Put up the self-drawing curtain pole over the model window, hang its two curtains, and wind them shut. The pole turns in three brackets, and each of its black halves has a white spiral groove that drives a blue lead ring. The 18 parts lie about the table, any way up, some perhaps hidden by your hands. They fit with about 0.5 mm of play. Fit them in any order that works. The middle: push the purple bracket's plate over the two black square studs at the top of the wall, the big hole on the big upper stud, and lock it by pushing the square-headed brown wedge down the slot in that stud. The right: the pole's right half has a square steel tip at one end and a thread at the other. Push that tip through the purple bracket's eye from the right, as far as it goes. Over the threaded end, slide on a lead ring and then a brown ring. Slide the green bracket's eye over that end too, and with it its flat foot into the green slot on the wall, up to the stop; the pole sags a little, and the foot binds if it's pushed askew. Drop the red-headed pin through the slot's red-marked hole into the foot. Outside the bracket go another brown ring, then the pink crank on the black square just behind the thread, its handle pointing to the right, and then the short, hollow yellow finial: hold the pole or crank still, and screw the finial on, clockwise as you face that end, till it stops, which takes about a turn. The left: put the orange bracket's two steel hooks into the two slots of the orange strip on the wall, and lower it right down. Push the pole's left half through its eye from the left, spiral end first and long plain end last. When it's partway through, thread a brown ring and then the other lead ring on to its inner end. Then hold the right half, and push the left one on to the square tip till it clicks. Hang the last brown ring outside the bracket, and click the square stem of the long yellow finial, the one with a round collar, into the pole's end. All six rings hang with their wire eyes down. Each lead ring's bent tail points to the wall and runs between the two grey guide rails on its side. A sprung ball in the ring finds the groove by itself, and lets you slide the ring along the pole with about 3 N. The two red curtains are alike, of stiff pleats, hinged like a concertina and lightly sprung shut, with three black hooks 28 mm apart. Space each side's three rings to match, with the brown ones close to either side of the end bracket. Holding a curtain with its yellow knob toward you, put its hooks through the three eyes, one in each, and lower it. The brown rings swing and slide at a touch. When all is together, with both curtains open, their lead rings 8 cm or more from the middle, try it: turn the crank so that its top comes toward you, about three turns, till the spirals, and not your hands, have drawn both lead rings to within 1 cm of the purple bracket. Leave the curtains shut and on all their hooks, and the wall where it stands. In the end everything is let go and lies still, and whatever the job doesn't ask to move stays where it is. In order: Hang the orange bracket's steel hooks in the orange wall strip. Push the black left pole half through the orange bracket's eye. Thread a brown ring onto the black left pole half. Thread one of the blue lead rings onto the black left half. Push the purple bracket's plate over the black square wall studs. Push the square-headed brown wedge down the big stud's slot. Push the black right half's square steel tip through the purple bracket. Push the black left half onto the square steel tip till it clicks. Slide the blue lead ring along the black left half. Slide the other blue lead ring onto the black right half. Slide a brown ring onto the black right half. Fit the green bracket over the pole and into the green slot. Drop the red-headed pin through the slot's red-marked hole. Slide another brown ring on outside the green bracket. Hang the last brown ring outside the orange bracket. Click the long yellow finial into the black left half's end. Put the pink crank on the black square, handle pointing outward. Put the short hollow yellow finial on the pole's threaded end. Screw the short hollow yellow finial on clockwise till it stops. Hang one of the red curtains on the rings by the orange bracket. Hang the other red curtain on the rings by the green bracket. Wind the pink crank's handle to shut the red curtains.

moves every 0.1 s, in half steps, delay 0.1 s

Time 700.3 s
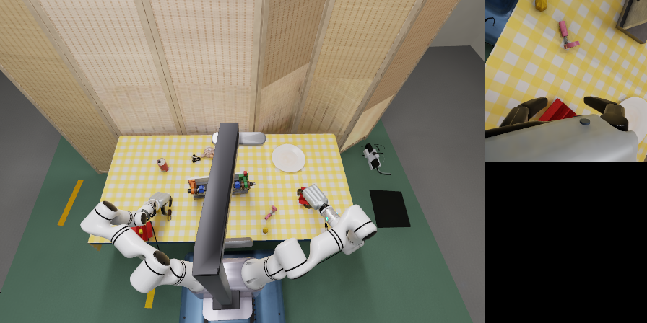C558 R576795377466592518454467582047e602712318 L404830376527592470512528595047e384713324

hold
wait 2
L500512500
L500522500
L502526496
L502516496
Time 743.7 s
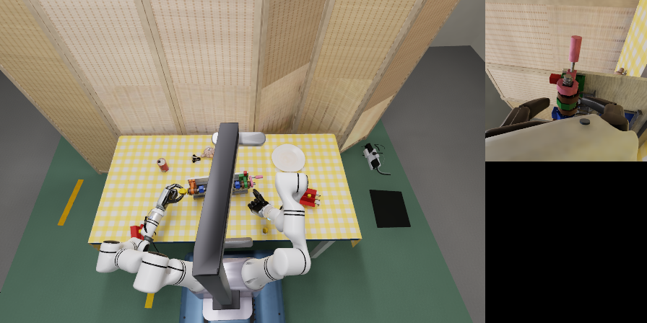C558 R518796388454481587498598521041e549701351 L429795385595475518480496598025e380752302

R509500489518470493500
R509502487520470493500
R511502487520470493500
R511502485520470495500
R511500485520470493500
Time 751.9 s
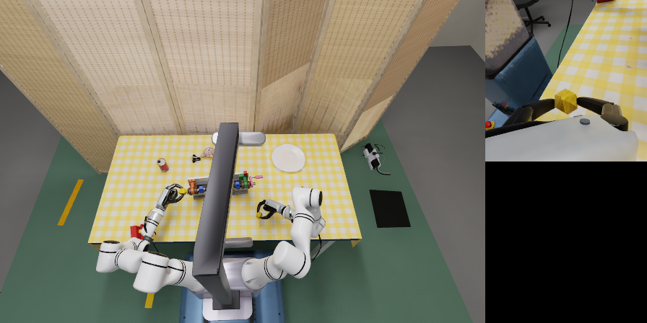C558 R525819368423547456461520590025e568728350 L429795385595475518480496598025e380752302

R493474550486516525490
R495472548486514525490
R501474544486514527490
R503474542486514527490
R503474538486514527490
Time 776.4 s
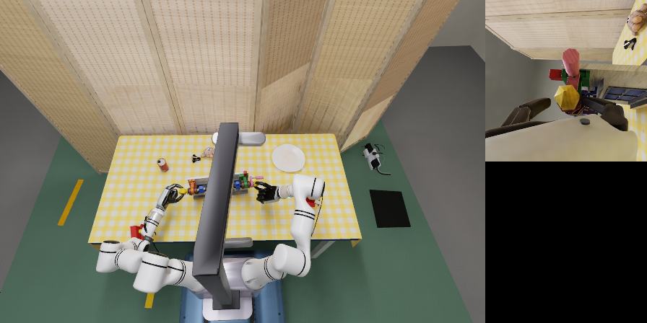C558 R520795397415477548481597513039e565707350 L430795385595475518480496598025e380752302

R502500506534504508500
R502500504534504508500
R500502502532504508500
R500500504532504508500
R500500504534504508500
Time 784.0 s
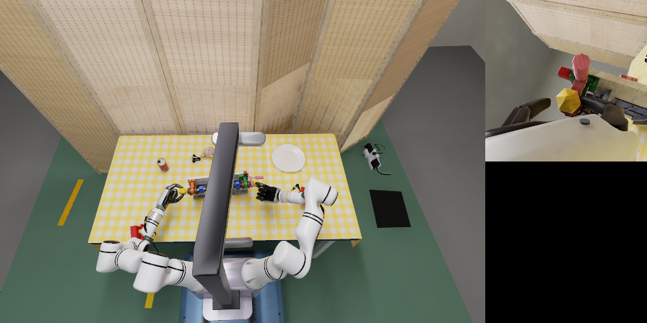C558 R520794398417461539477589539039e576713346 L430795385595475518481496598025e380752302

R500502502532504508500
R500500504534502508500
R500500502534502508500
R498498502536502508500
R498500502536502508500
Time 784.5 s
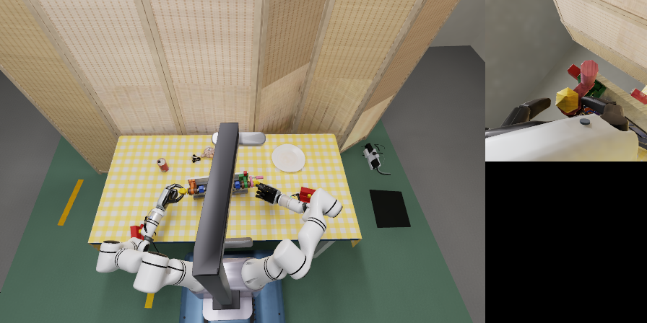C558 R520795398419447525473571565039e583728342 L430795385595475518481496598025e380752302

R500500502536502508500
R500500500520500505500
hold
hold
hold
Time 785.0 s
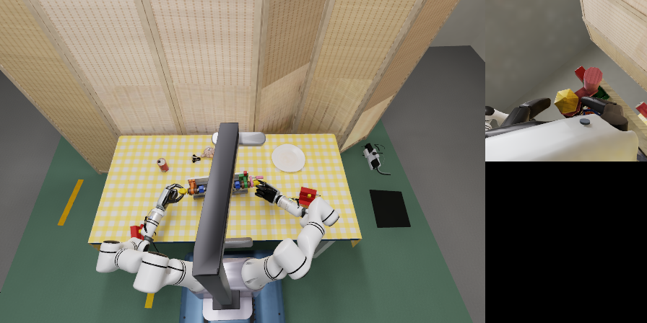C558 R520795398421440515471557577039e584739339 L430795385595475518481496598025e380752302

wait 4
R500500500490500503500
R502500500480498507500
R504502500476496504500
R504504500476496504500
R502504500486498501460
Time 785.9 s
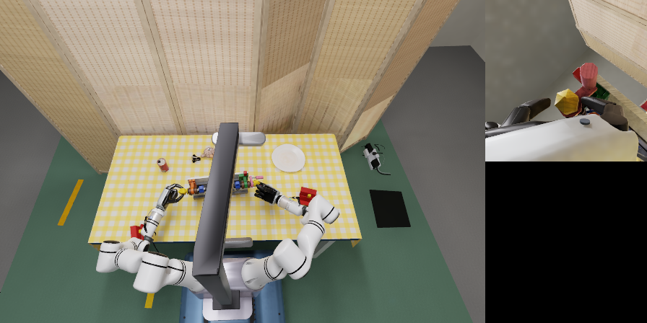C558 R520795398424438522467566568039e583737340 L430795385595475518481496598025e380752302

R500504498496500498460
R502502500500500498479
R502502500500500498479
R502502500500500500479
R500500500492500493490
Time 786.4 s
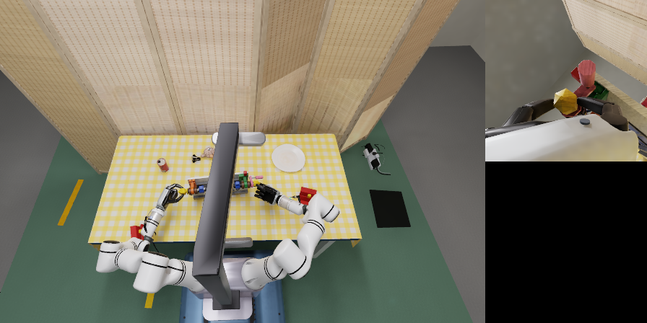C558 R520795398424439524466568565026e583734341 L430795385595475518481496598025e380752302

R498500498487500489490
R498498498483502487490
R498498498483502487490
R498500498477500488490
R498500500468498492490
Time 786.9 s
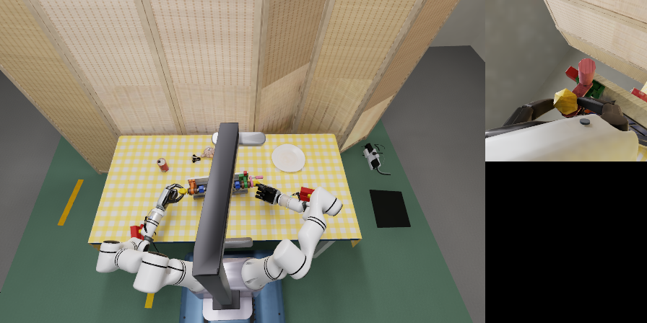C558 R520795398420450533474579555026e582723343 L430795385595475518481496598025e380752302

R498498498466498494490
R498498498468496492490
R498498498468496492490
R498498498470496492490
R498498498468496494490
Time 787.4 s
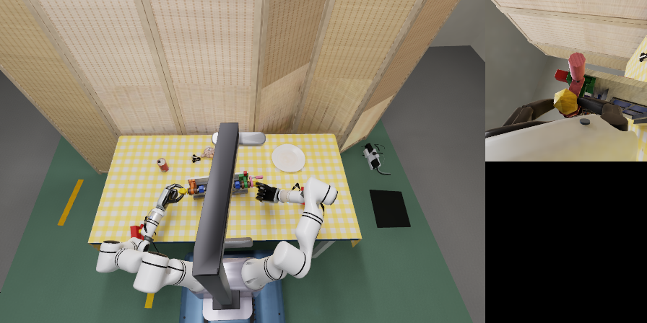C558 R520795398418467547478594527026e574710347 L430795385595475518481496598025e380752302

R498498498468496494490
R498498498470496494490
R496498496468496494490
R496498496468496494490
R496498498468496494490
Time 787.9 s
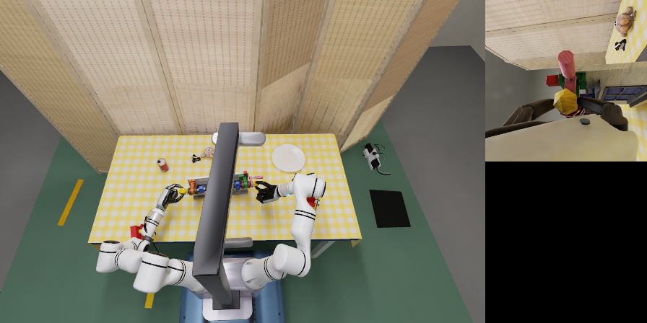C558 R520795398417487555482598496026e563705350 L430795385595475518481496598025e380752302

R496498498466496496490
R496498498466494496490
R496498496482494497490
R498498496
hold
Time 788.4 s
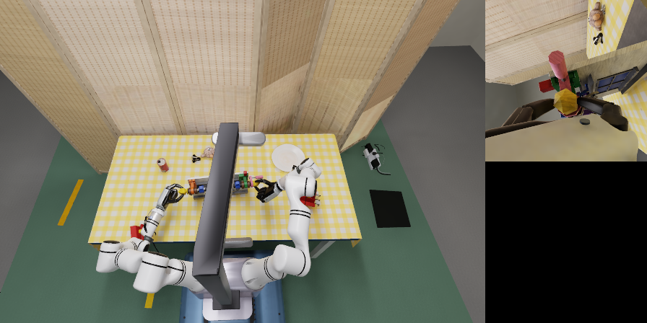C558 R519794398416504554486595472026e558710353 L430795385595475518481496598025e380752302

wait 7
R498500498500500500524
R498500498500500500524
R498500500500500500515
R502500504502502500505
hold
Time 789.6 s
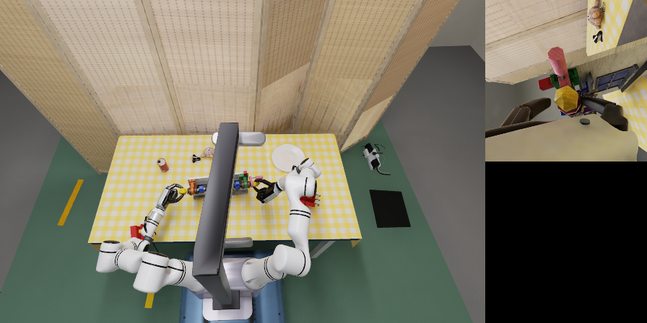C558 R519794397416503554486595472039e558710352 L430795385595475518481496598025e380752302

R502500504
R502500504
R502500502516500501500
R502500500530500504500
R502502502534504504500
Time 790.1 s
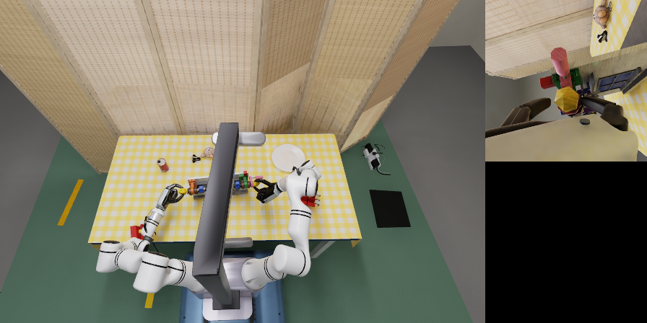C558 R519794397415498553485597480039e560708352 L430795385595475518481496598025e380752302

R502502502534504506500
R504502502534504506500
R504502502534504506500
R502502502532504506500
R502502502532504506500
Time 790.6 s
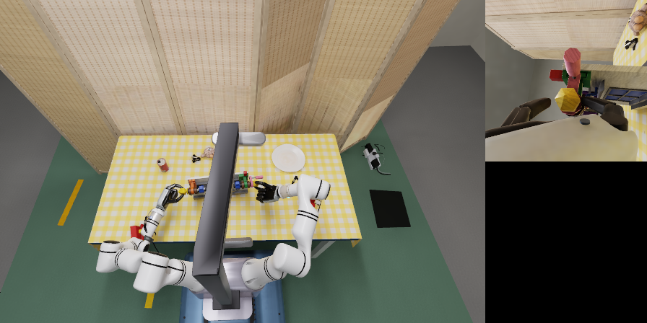C558 R519794397415476547480597514039e569706348 L430795385595475518481496598025e380752302

R502502502534504506500
R502502502534506506500
R500504500532504508500
R498504500530504508500
R500502502532502508500
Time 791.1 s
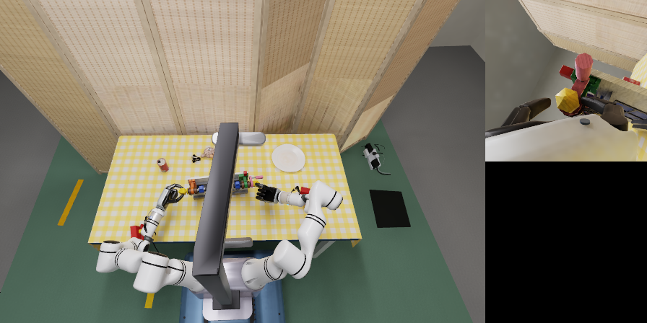C558 R519795398417458537477586545039e581716344 L430795385595475518481496598025e380752302

R498500502533502510500
R498500502536502508500
R498500500534502508500
R500498502534502508500
R500500500534500508500
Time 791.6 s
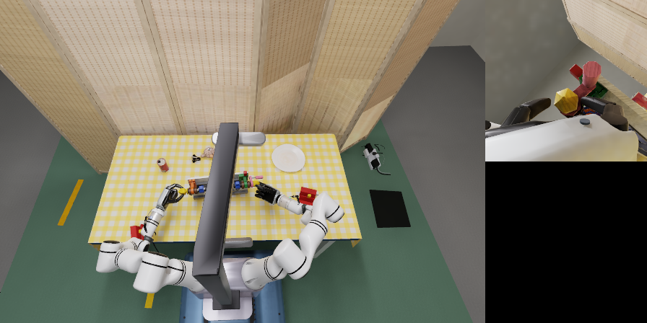C558 R519795398420444521473566570039e586732339 L430795385595475518481496598025e380752302

R498498500520500505500
R496500498506500502500
hold
hold
hold
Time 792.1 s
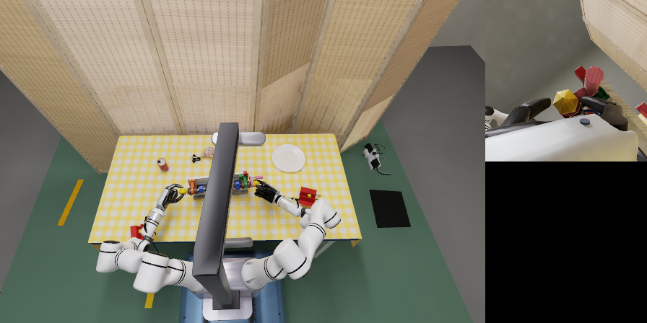C558 R519795398421440514471557577039e586740337 L430795385595475518481496598025e380752302

hold
R500500498488500503500
R502500498476500504500
R502502500472498502500
R504504500472498500500
R502504498486498499460
R500502498498498498460
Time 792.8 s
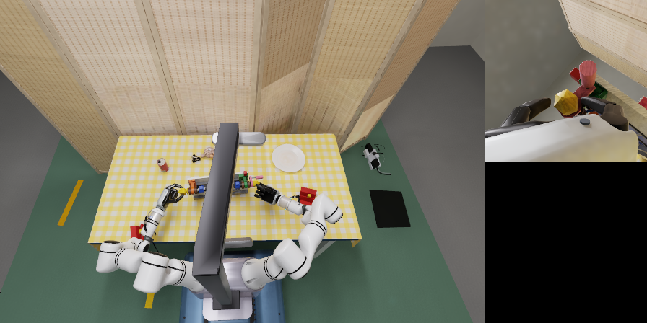C558 R520795398424441526468570564032e586733339 L430795385595475518481496598025e380752302

R500502498500498498479
R500502498498500498479
R500502498498500498479
R498502498487498491490
R494500498473498482490
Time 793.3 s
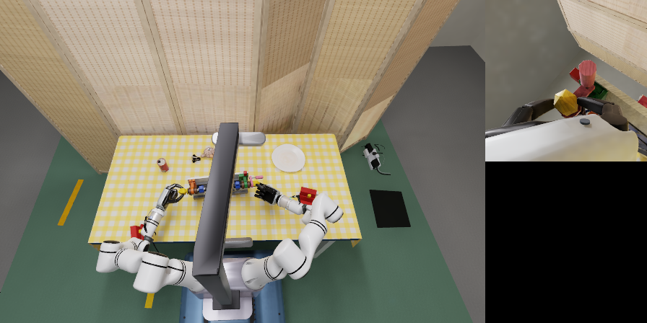C558 R520795398423443528469572562026e585731340 L430795385595475518481496598025e380752302

R496500496467498484490
R496500496466498492490
R496500496468498492490
R496500496468498492490
R496500496468496492490
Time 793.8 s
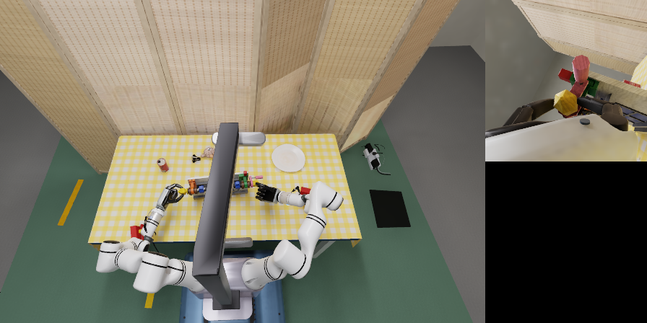C558 R520795398419461543476590537026e579714344 L430795385595475518480496598025e380752302

R496498496468496494490
R496498496468496494490
R496498496470496494490
R496498496470496492490
R496498494468496494490
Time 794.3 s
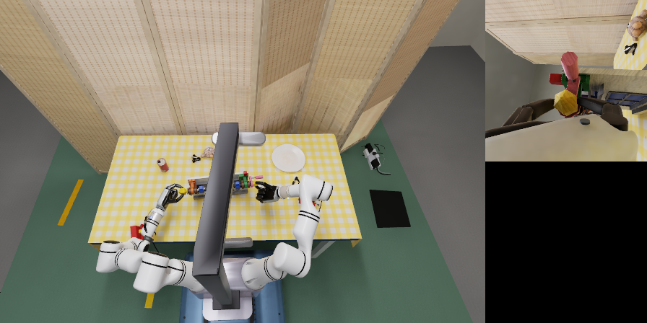C558 R519795398417479553481598508026e569706348 L430795385595475518480496598025e380752302

R496498494468494494490
R496500496468496496490
R496498496468496496490
R496498496468496496490
R496498496482496497490
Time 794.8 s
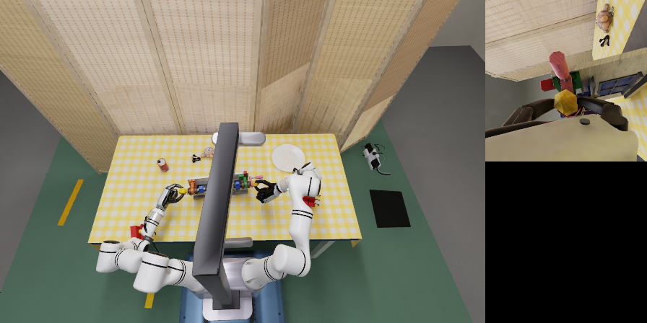C558 R519795398417500555485596477026e560707351 L430795385595475518481496598025e380752302

R496498496
R496498496
R496498496
R496498496
R496498496
R496498496
R496500496
R496500498
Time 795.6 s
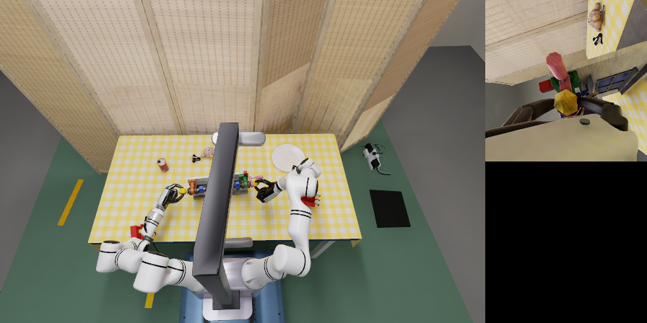C558 R519794398416504554487595473026e559709352 L430795385595475518481496598025e380752302

R496500498
R496500498
R498500498
hold
R498500498500500502524
R498500498500500502524
R498500498500500500515
R507502511502502496505
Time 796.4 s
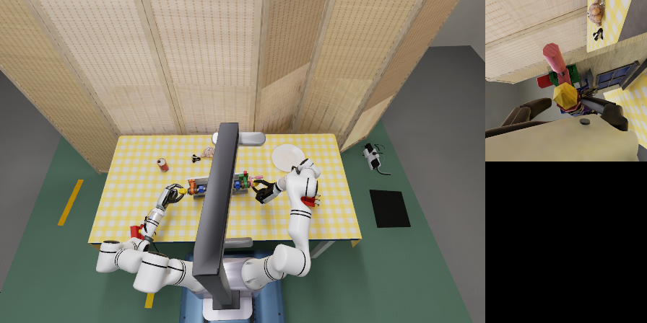C558 R518794397415503553485595471038e559710352 L430795385595475518481496598025e380752302

R509500511
R506500506
R504500502
R502500502516500503500
R502500500532500504500
